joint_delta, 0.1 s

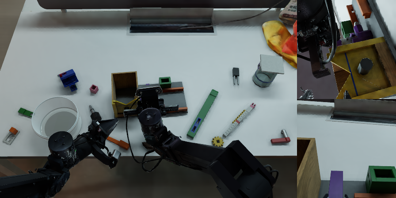R joints 44 121 69 38 35 9, 465 27 100, 96 16 -24, 17 -99 -1, 12. L joints -19 85 19 53 21 103, 339 128 117, 75 -63 -22, -9 23 -97, 25. Camera -4 -5 852, 51 4 -86, 6 -100 0

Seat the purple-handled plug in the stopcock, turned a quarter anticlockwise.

R500509498513499503488 L500500500500500500501
